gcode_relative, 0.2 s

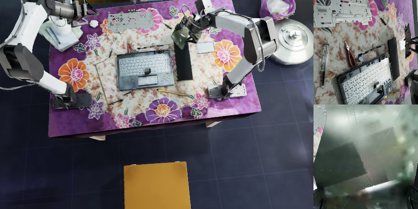R 303 -190 109, 20 59 -79, -41 -68 -61, 85. L 325 250 245, 25 -69 -68, -14 -72 68, 98. Camera -312 -16 987, 26 -2 -96, -7 -100 0

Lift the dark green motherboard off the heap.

T1 G91 G1 X4.1 Y22.6 Z8.4 A6.1 B-2.3 C2.2 S74.3
T2 G91 G1 X5.6 Y-26.0 Z-8.6 A-5.8 B1.0 C-1.0 S98.2
